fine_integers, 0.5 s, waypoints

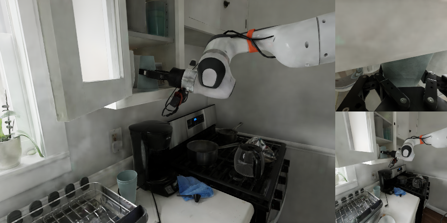R 710 191 585, 87 45 20, -46 89 1, 73. Camera 90 624 584, 73 -65 -22, -67 -74 -2
70990,19105,58549,-3244,13416,4078,7251

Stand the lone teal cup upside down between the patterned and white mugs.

72095,19187,58005,-3217,13585,3815,3279
